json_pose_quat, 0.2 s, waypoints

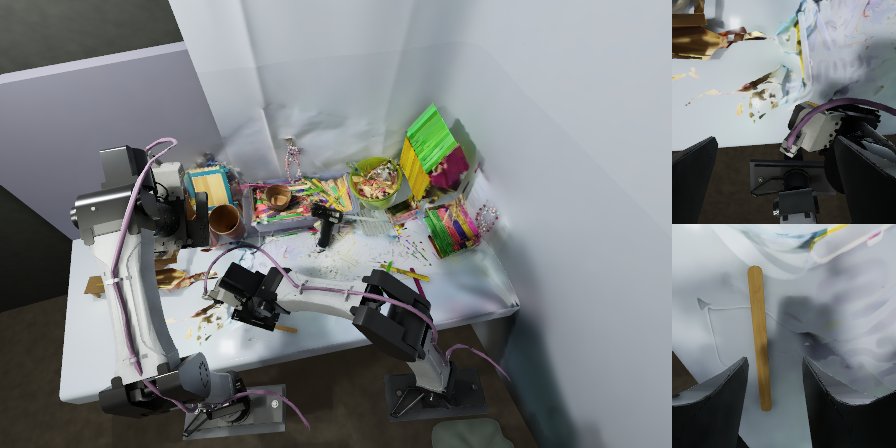R 195 160 41, 14 37 -92, 96 -29 3, 40. L 269 278 302, 46 1 -89, 4 -100 1, 87. Camera -97 0 920, 53 -3 -85, -8 -100 -1
{"right": {"position": [0.195, 0.160, 0.041], "rotation": [0.109, -0.786, -0.584, -0.173], "gripper": 0.040}, "left": {"position": [0.269, 0.278, 0.302], "rotation": [0.000, -0.971, -0.018, -0.236], "gripper": 0.087}}

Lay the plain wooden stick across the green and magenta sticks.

{"right": {"position": [0.186, 0.162, 0.025], "rotation": [0.111, -0.782, -0.594, -0.155]}}
